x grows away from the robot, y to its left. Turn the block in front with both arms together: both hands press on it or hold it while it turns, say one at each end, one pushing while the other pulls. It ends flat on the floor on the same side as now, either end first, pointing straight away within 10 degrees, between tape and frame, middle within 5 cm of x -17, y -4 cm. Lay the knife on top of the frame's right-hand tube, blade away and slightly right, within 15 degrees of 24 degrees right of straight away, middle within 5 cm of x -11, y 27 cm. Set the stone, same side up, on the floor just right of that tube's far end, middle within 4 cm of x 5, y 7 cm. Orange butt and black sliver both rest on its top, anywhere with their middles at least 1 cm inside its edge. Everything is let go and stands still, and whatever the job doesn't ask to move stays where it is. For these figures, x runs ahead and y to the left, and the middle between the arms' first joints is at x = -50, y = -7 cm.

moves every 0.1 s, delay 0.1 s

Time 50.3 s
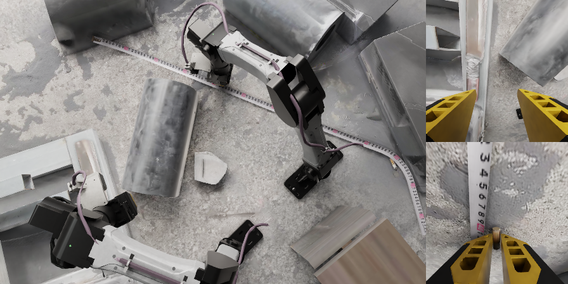C583 R505743332506600494521505598010 L437699234494599513589500545061

R497424484506503508500
R499421471508505511500
R503434462507507511500
R504453454503507509500
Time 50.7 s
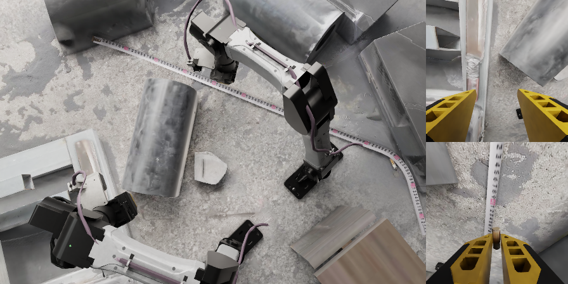C583 R508726327502600498524502597010 L437699234494599513589500545061

R505470452501507507500
R503478465500505506500
R498478466502506508500
R497479462502506509500
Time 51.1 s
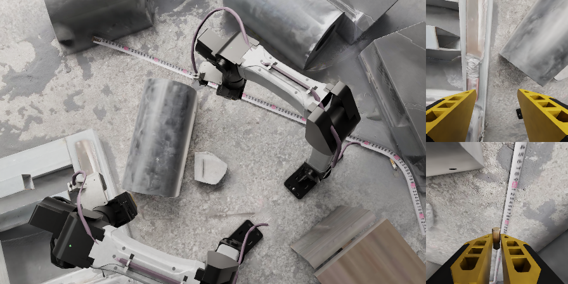C583 R512723315502600496529503596010 L437699234494599513589500545061

R498479453502507509500
R495479465502506508500
R493482466501507508500
R492487463501507508500
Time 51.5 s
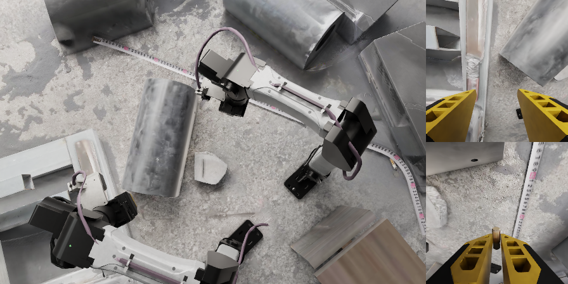C583 R512722303499600497533503594010 L437699234494599513589500545061

R492489454501507508500
R492486465501506508500
R491487466501508508500
R489491464501508509500
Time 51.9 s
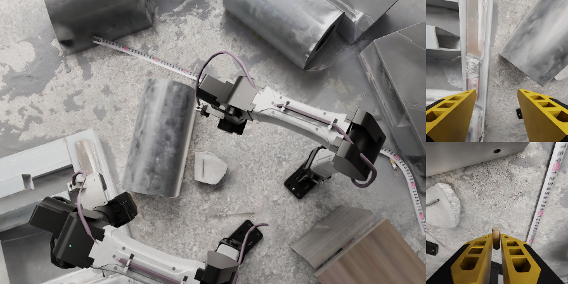C583 R511723292496600498537504593010 L437699234494599513589500545061

R488493456500508508500
R491490468500507507500
R489492468500508507500
R487494467500508508500
